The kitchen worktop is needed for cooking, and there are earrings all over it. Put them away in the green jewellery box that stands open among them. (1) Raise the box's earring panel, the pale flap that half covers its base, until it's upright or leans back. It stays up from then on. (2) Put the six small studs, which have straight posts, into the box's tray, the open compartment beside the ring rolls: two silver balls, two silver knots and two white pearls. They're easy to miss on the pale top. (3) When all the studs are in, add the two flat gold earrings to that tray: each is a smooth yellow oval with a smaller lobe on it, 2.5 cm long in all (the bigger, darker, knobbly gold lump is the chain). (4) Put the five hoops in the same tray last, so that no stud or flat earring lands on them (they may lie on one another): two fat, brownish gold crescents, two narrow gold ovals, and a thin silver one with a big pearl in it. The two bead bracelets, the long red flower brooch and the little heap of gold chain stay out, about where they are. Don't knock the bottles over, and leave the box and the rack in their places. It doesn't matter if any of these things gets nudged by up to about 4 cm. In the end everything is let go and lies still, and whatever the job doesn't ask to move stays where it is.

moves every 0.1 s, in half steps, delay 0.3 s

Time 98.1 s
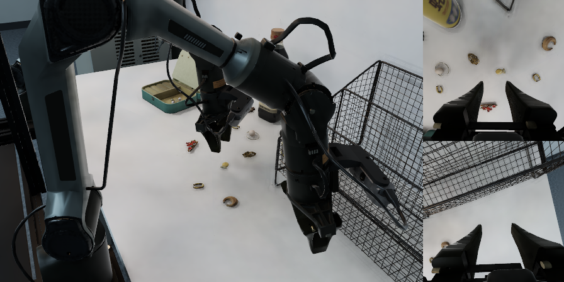C532 R537607359519598503514500401059 L505616433512599494454500411042

L510500484498490501500
L508500485498490501500
L507500488498490501500
L502500493498494501500
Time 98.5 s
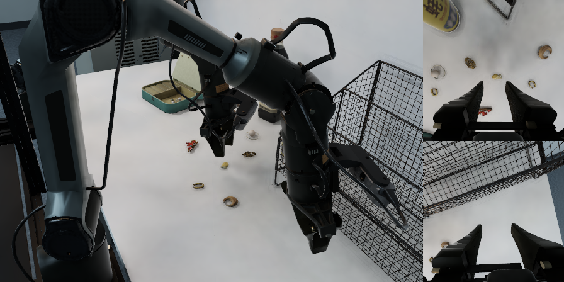C532 R537607359519598503514500401059 L507617430513599493458499409042

hold
hold
hold
L500516500501496504500
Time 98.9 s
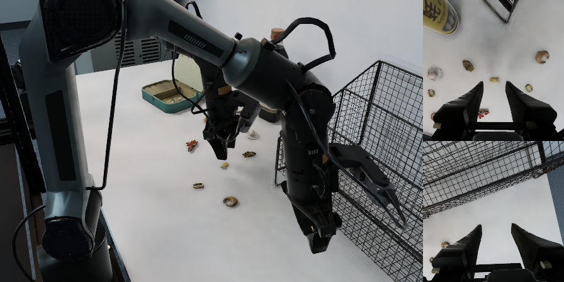C532 R537607359519598503514500401059 L507617429513599493460499408042

L501532502502496506500
L499528502502498506500
L499530502502498506500
L501526502
L501526502501498504500
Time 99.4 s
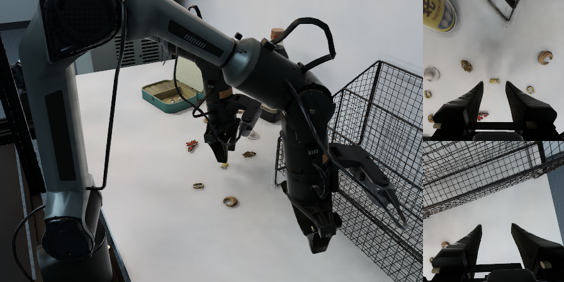C532 R537607359519598503514500401059 L507620429511599494461499408042

L501518502
L501516502
L502514499
L504514499
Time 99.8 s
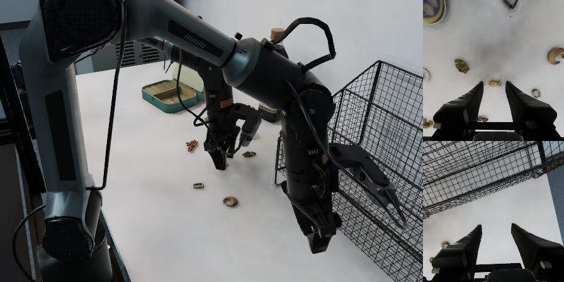C532 R537607359519598503514500401059 L506625429508600495461499408042

L502514501
L502514501499498498495
L502516499499498498495
L502514501500498500492
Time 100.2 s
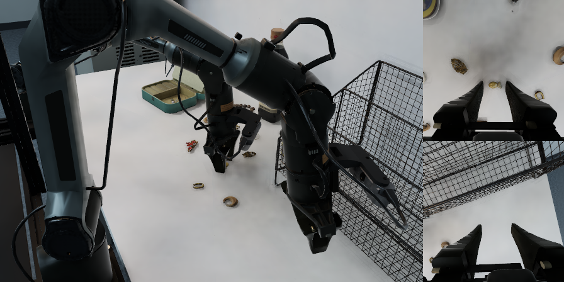C532 R537607359519598503514500401059 L506626429507600496461499408042

L501512502500498500492
L499510502500498500492
L501508502500498500492
L501510504500498500492
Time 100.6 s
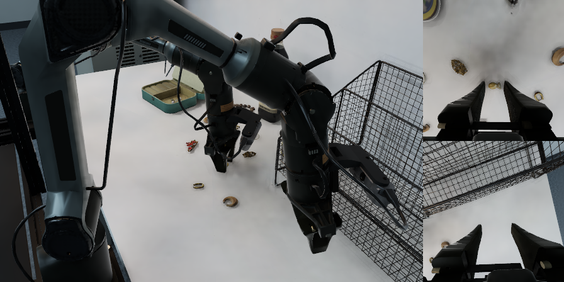C532 R537607359519598503514500401059 L506626429508600495461499408032

L499510504500498500492
L499510504500498500492
L501510504500498500495
L501510504500498500495
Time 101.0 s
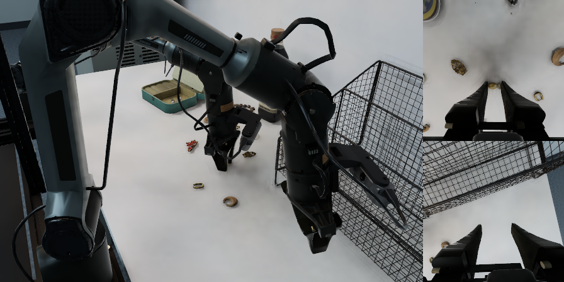C532 R537607359519598503514500401059 L506626429508600495461499408024

L499508504500498500506
L499510504
L501510504
L501510504
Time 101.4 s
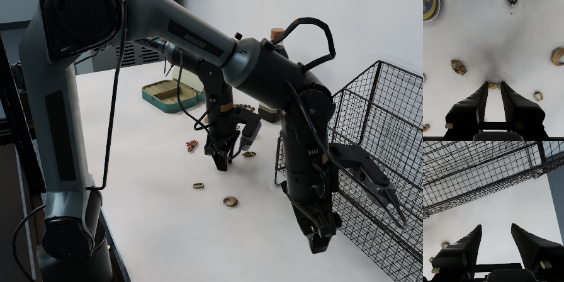C532 R537607359519598503514500401059 L506626429508600495461499408024

L499510504
L499508504
L499510504
L501510504
L501484504499502496500
L501460504498504492500
L496440516498510492500
L493422527500516494500
L485434548503518495500
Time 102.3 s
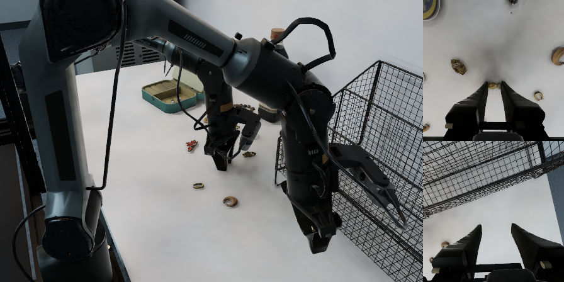C532 R537607359519598503514500401059 L506625429508600495461499408024

L474452568504516499500
L466472583505514503500
L464484588506514505500
L469488584505514503500
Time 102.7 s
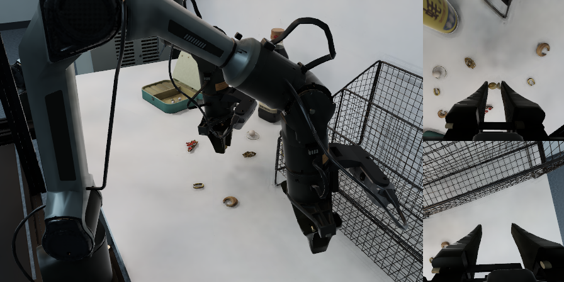C532 R537607359519598503514500401059 L504614434511599495452500412024

L470490582502512501500
L470490580502512501500
L470490580502510499500
L470492580500510500500
